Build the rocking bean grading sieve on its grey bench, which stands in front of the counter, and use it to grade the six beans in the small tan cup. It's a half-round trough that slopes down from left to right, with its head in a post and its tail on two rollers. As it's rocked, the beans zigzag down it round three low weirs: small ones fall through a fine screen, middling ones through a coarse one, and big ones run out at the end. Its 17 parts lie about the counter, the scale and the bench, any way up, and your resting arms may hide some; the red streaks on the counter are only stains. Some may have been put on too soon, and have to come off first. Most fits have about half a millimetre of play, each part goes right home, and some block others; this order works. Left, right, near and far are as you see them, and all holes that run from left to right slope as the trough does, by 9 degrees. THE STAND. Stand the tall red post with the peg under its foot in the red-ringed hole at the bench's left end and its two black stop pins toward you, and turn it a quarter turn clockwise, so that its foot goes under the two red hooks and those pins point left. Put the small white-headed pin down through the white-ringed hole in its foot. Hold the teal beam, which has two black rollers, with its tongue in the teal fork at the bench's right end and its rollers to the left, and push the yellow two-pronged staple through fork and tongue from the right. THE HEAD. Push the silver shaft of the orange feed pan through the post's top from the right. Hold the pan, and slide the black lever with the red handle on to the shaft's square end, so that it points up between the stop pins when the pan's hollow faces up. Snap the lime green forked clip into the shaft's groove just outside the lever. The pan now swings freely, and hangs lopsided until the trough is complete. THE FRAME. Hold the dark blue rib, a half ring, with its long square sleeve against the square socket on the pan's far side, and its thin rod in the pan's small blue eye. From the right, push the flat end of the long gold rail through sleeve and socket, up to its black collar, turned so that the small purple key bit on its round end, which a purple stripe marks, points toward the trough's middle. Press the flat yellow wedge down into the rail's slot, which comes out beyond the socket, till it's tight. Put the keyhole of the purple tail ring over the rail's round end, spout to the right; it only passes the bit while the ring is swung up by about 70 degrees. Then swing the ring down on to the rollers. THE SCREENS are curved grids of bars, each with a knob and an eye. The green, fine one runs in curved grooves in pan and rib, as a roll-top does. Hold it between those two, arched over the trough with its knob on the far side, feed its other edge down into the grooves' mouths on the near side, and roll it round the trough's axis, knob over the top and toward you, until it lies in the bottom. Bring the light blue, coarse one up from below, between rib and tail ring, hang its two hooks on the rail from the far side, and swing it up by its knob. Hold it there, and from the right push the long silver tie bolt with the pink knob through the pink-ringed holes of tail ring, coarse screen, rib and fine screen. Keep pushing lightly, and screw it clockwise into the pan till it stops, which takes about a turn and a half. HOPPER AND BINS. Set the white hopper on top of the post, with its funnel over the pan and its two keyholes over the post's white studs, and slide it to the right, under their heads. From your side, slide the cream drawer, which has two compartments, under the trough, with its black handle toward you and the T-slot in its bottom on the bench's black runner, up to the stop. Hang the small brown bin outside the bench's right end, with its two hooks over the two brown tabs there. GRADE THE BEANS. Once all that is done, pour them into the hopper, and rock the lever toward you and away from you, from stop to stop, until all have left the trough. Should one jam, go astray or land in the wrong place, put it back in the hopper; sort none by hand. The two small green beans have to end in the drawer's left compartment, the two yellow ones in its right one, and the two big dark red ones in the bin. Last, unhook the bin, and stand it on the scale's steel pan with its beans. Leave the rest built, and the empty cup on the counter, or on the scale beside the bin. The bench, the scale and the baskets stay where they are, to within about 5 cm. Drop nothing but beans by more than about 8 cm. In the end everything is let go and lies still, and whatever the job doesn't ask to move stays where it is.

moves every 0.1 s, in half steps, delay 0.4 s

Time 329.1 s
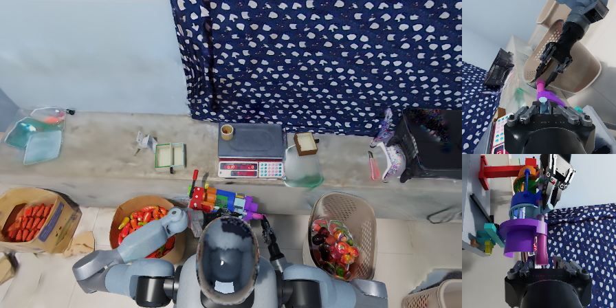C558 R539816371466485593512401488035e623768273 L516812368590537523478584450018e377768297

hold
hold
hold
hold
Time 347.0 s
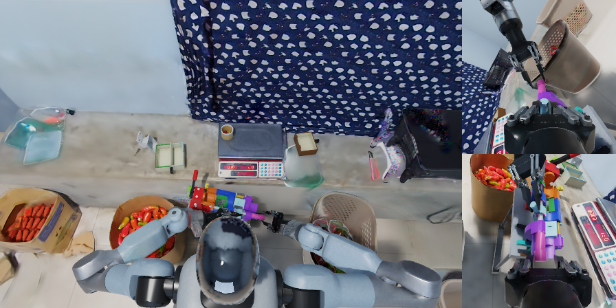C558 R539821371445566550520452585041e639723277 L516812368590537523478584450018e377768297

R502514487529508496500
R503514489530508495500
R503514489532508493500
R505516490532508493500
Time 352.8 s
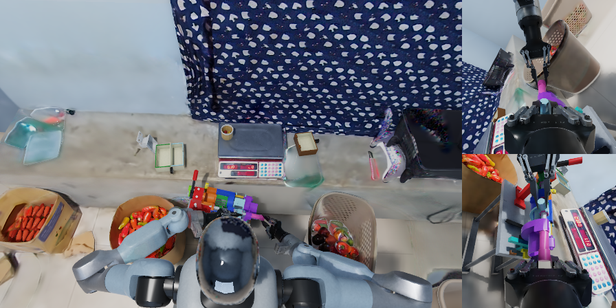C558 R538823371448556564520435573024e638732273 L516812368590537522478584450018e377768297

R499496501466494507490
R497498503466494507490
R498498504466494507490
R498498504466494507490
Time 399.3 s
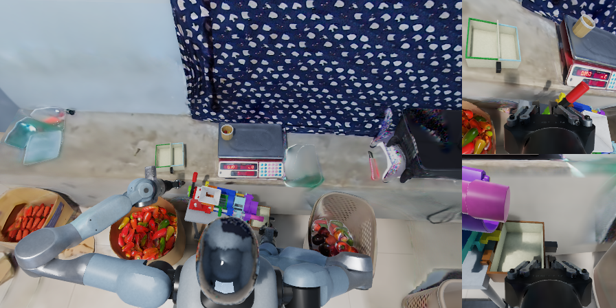C558 R555866375513567573599496486015e619771296 L444800402534583545593465494019e362709302

R501444475e519482467 L451518550499494514500
R501440483500492503500e526472463 L449518551501494513500
R509436492500488503500 L449520551499494511500
R511434498501488501500 L449520551499494511500
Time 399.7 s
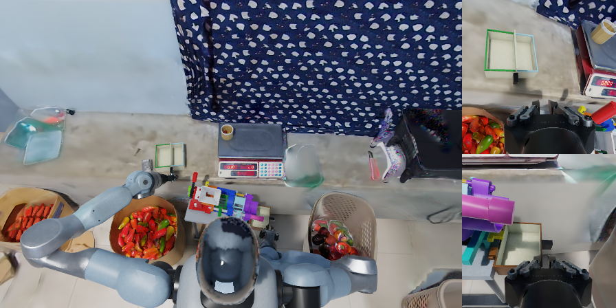C558 R555857368513567573599496486015e621768293 L435804412526585545596472497019e364707309

R500446503501482501500 L451522550499494511500
R495458510501476501500 L448524550499494514500
R498466510501476501500 L448522550499494514500
R498470510503476500500 L449520551498494513500
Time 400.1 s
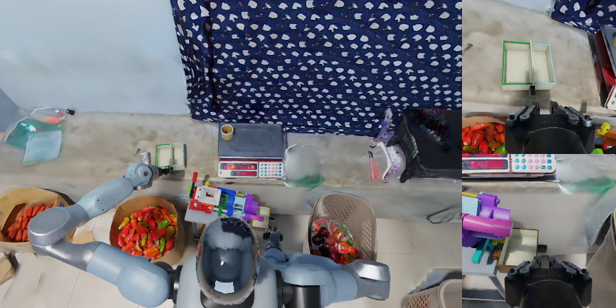C558 R556846365509568573600496492015e627760287 L425807422517587547598480501019e367705317

R497474511503476500500 L446522551498492513500
R497476508501476501500 L449520548499492511500
R497478511501476501500 L449522548501494513500
R498478513501476499500 L448522550499494514500
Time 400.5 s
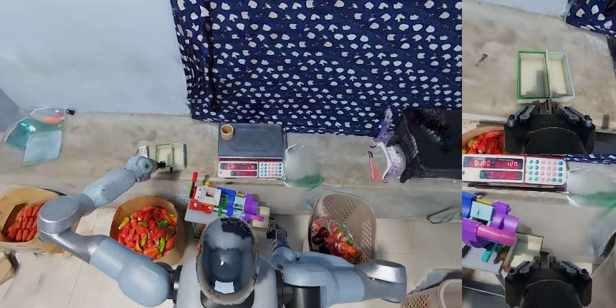C558 R556839366496568574600497508015e634748285 L415811432507588547599489505019e371703325

R499480514501478499500 L452520546498494513500
R499486511503486500500 L467512529498496507500
R499484514503480500500 L485506511
R494478514501468501500 L496504501
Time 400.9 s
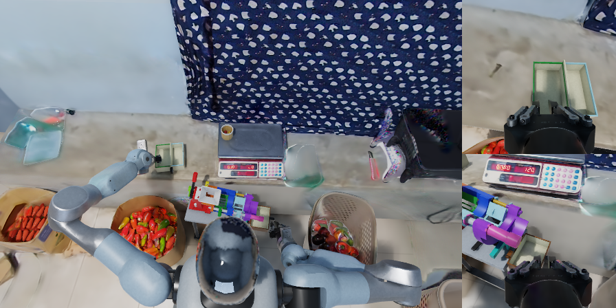C558 R554835367482567572597499526015e637736282 L406814442498588547599497510019e376703333

R503474521503466497500 L501504499
R502476523503466497500 L500504500
R500478521503468500500
R505480520503474500500
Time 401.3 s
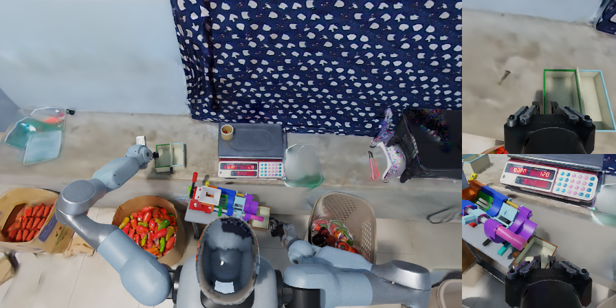C558 R551832369469567568591500542015e639729279 L400816447493588546599502512019e380704337

R506484516501478499500
R503486516501480499500
R502486514501480499500
R502486514503480500500 Le507486505
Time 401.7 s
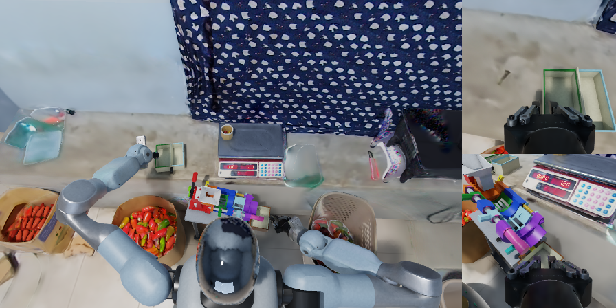C558 R549827371452566557577500564015e639721277 L400816447493589546599502512019e380704338

R505488514503484500500 Le507486505
R508494512501494499500 L499496501
R504496507
R501498504
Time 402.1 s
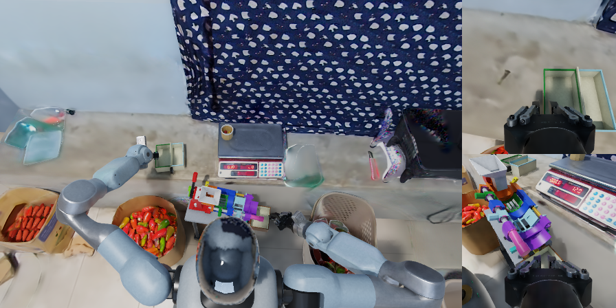C558 R548825373444566550567501574015e639720276 L401817447493589546599502512019e380704338

R500496503
R500496503
hold
hold
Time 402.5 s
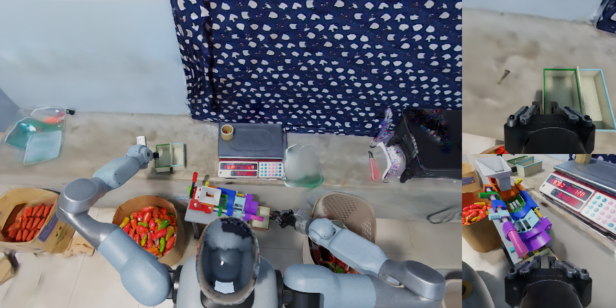C558 R549824374442566548563500577015e639720276 L400816447493589546599502512019e381702338

hold
hold
hold
hold
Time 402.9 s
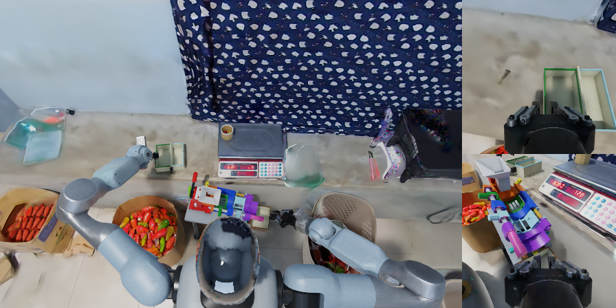C558 R549824374442565548563500577015e639720276 L400816447493589546599502512019e381703339

L501518513
L503534521
L498538518
L495530515
L495524515
L496520514
L495512507
L495510507
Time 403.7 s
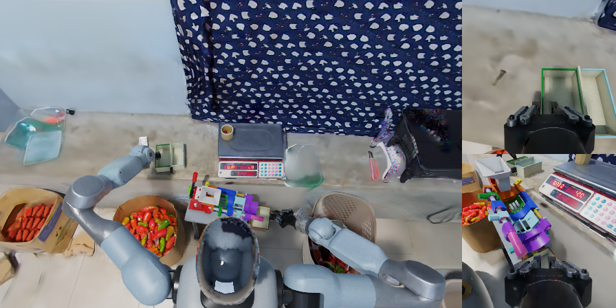C558 R549824374442565548563500577015e639720276 L401822450493589546599502512019e384705343

L497512508
L497514508
L495514507
L497514508
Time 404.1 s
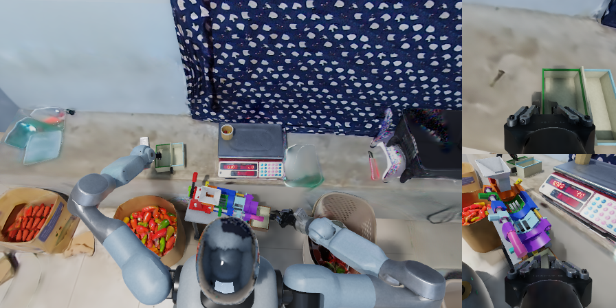C558 R549824374442565548563500577015e639720276 L401825452493589546599502512019e386707345

L497510505
L497504503
hold
L499500501500502500481
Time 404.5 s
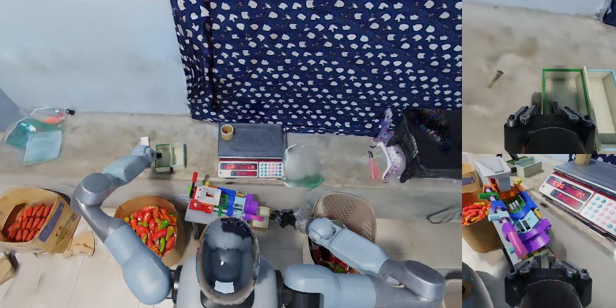C558 R549824374442565548563500577015e639720276 L401828454493589546599502512019e387708347

L500500500500502500481
L496500498500500500489
hold
hold
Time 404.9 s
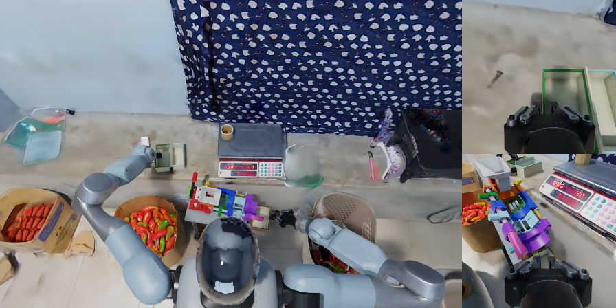C558 R549824374442565548563500577015e639720276 L401828455493589546599502512016e388709347

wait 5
L500468497
L499436493
L510422469503502492497
L520428442505502485497
L518456425504502486497
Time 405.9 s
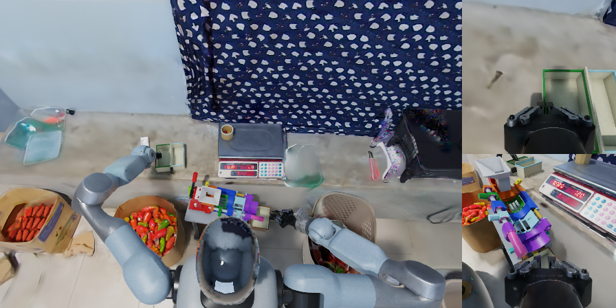C558 R549824374442565548563500577015e639720276 L400828454493589545599502511004e386708346

L525470429502504487497e445506421
L526472433504504486497e451514421
L522478464503502489497
L522478464503502492497
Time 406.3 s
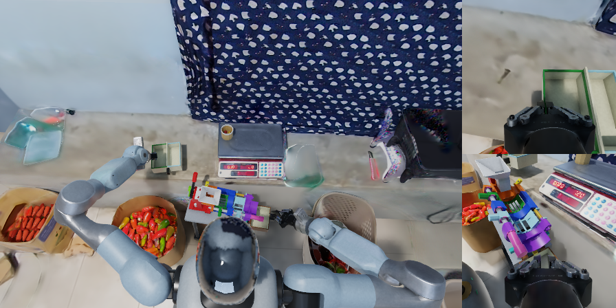C558 R549824374442565548563500577015e639720276 L399816445497589546599497511004e378703335

L521474449502502490497
L518474433502502487497
L518480463503502492497
L520480463503502492497
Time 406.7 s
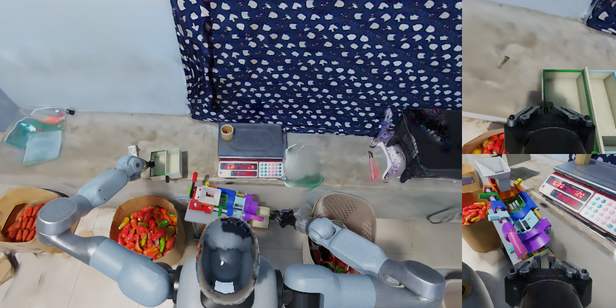C558 R549824374442565548563500577015e639720276 L402813433504588547599491510004e369704321

L523474447503504492497
L521476433503504489497
L520480463503502492497
L522480464502502493497
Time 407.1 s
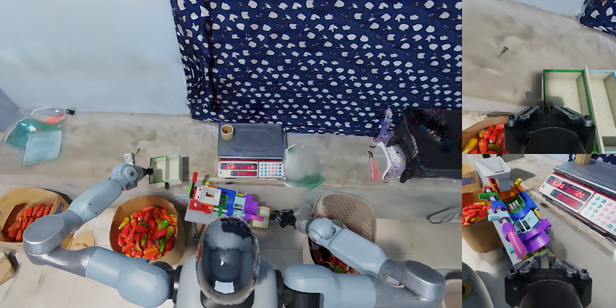C558 R549824374442565548563500577015e639720276 L404810422509587548598485509004e364708308

L524474449503504492497
L525476435505504490497
L520480463505504493497
L525482465505506493497
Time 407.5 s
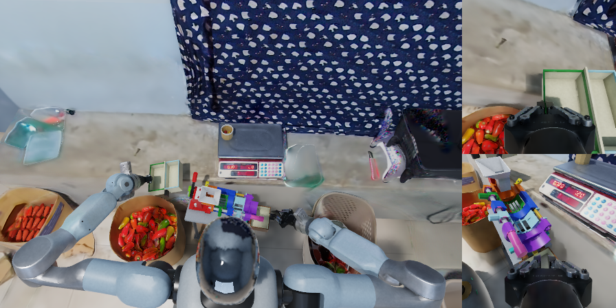C558 R549824374442565548563500577015e639720276 L406807411514587548598480508004e360714294

L524482452506506492497
L530488435508506491497e513522416
L523488463506504495497e505494452
L524500457504508496497
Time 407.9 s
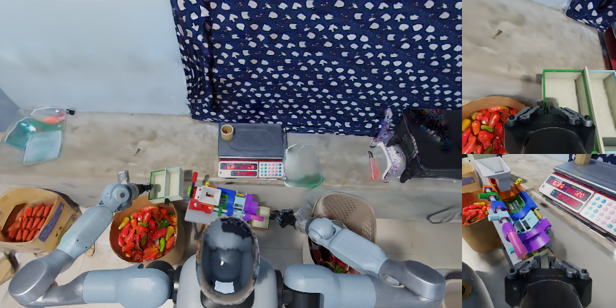C558 R549824374442565548563500577015e639720276 L409805400518585549597476505004e360722280

L526504448510510493497
L532512431510510491497
L526506458505506493497e508466461
L529512463504506496497e500446482
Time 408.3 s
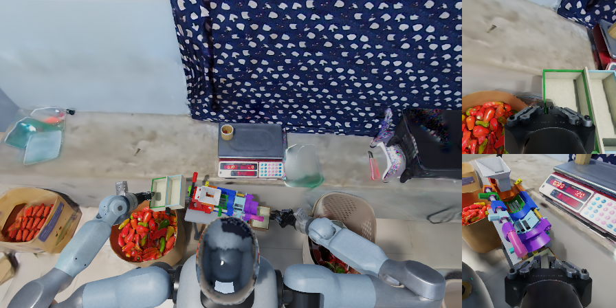C558 R549824374442565548563500577015e639720276 L412804390523583551596473500004e362726266

L534518454508512503497
L540532434506512500497
L532516461504506499497e507470483
L533518465500504506497e495466510
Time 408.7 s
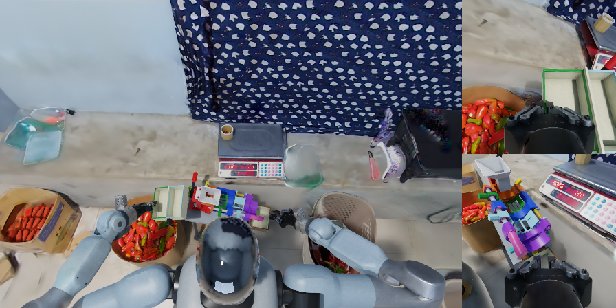C558 R549824374442565548563500577015e639720276 L416806380529578555595470494004e365726254

L542526463498506515497
L555532451496508517497
L559534455492506521497
L560538459489504523497
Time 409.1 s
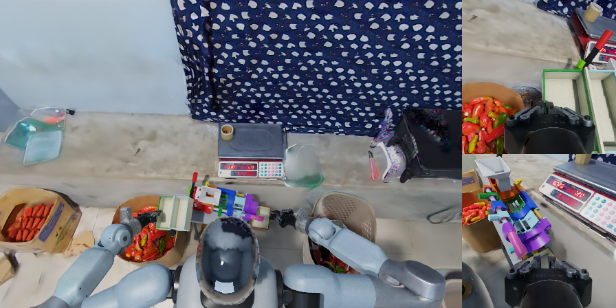C558 R549824374442565548563500577015e639720276 L421811371529577556596473487004e367720249

L557526471492506518497
L552536475492506512497e478496619
L549548480494504511497
L550556474492504512497
